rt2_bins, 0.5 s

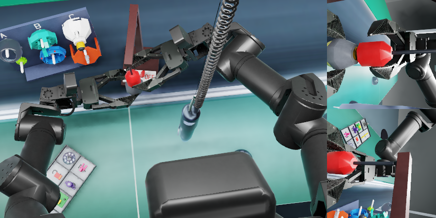R 464 101 226, -23 91 -34, 97 24 0, 52. L 463 92 165, 13 -98 -17, -99 -12 -2, 54. Camera 69 50 1217, 29 -3 -96, -11 -99 0

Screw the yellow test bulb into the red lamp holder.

0 129 128 128 128 128 128 119 127 128 128 128 128 129 145
